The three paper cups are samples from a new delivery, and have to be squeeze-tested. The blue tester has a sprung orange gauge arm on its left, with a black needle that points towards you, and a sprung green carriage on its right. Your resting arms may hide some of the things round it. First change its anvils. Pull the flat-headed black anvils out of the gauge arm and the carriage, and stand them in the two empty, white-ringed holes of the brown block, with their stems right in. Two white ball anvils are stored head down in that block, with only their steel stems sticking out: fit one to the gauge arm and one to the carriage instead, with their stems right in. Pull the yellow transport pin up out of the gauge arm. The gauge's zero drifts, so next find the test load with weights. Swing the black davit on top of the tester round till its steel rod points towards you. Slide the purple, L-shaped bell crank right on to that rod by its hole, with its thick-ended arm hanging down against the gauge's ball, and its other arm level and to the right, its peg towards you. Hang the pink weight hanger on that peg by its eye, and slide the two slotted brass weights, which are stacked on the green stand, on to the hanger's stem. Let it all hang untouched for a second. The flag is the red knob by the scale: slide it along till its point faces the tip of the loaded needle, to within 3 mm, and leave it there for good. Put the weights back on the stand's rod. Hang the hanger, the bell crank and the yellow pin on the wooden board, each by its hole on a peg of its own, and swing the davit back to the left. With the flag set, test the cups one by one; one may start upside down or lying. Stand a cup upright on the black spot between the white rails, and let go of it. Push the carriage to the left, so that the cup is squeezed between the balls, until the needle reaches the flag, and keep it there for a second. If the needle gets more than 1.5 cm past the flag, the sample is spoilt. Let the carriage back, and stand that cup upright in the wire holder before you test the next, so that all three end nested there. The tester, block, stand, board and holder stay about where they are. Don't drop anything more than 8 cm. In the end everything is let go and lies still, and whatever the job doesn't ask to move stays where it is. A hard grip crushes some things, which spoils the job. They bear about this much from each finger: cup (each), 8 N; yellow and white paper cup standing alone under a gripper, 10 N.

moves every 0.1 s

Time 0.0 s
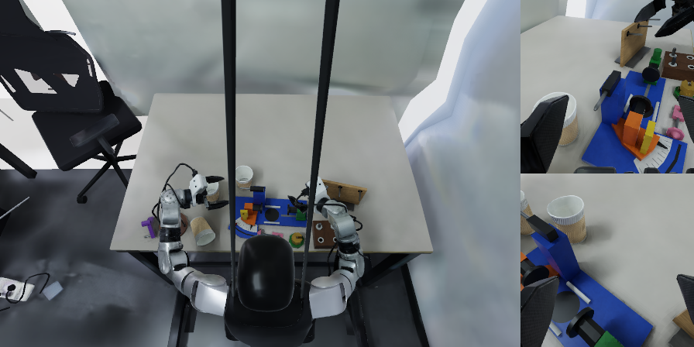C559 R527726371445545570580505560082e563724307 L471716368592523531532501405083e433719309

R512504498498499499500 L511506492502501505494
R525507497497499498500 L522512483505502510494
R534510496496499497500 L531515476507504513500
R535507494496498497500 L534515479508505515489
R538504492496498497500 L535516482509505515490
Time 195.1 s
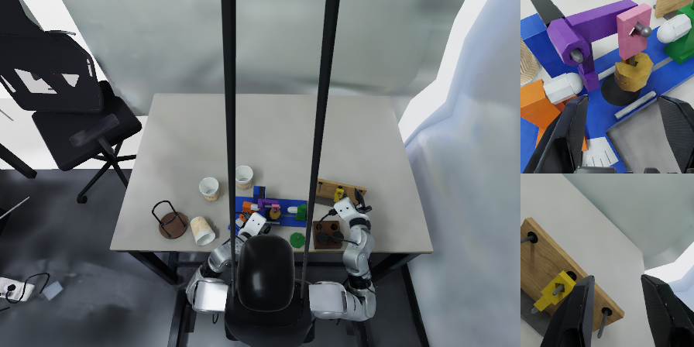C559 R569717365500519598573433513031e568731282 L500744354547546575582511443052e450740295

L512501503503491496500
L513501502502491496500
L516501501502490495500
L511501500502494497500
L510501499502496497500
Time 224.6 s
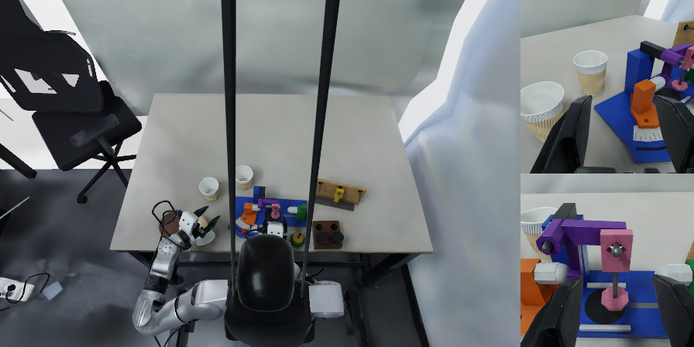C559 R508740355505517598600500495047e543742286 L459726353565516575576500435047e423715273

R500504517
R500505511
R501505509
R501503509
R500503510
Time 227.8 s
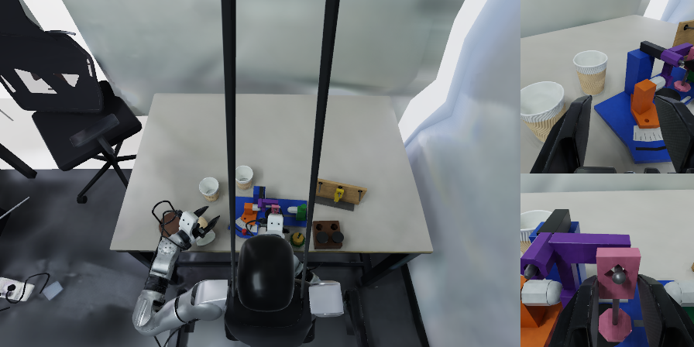C559 R508740360506520598600501494024e541741290 L459726353565516575576500435047e423715273

R499498488
R500497490
R500497491
R500497491
R500497491
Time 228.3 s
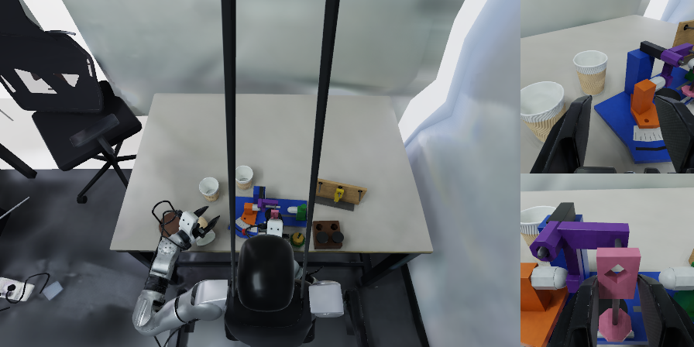C559 R508740356505520598600501495024e542742288 L459726353565516575576500435047e423715273

R500497493
R500497496
R501497498
R501497499
R501498499
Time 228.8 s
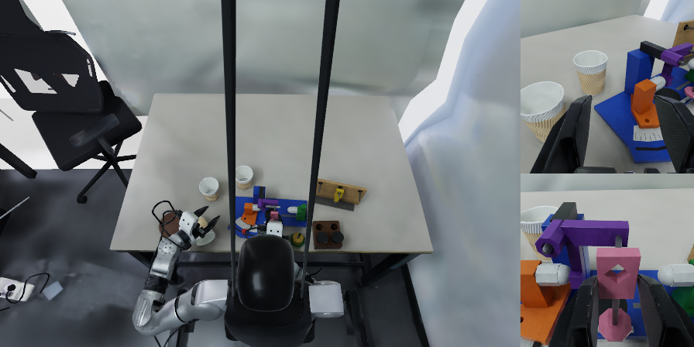C559 R507740355505519598600500495024e542742287 L459726353565516575576500435047e423715273

R501498499
hold
hold
hold
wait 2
R514495497
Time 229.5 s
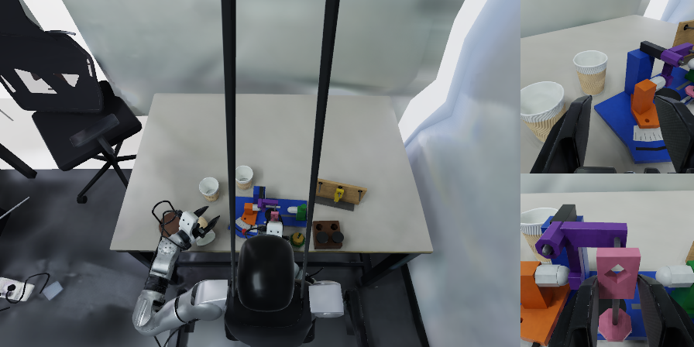C559 R508739354506518598600500494024e543742286 L459726353565516575576500435047e423715273

R528490493
R534487492
R534486494499501502490
R536486497
R537488498
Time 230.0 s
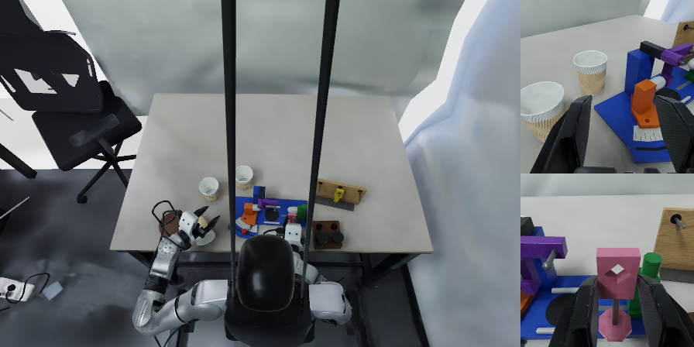C559 R523735351508519598600499492024e554739281 L459726353565516575576500435047e423715273

R538489500500502501490
R539490503
R538490505501503501490
R540491506501503501490
R541492507501504502490e524480488
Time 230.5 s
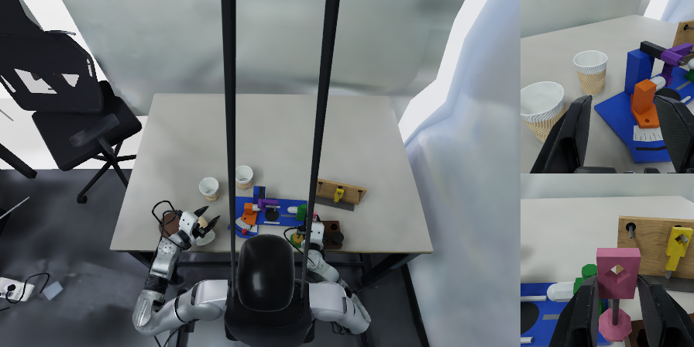C559 R540732351511519598599499489024e564733274 L459726353565516575576500435047e423715273

R542494507501504501490e523479488
R543497508501505502490
R545500508501506502490
R544500508501506501490
R544503510501505500490
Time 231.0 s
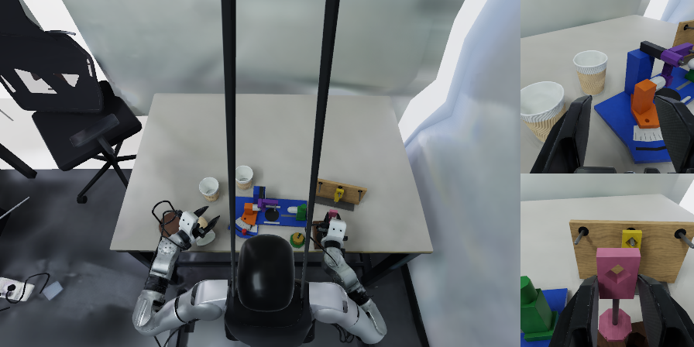C559 R556732353516519597599501484024e570726268 L459726353565516575576500435047e423715273

R545506511501505500490
R545508511501505500490
R542508513501504500490
R537508513501503499490
R532507513501503499490
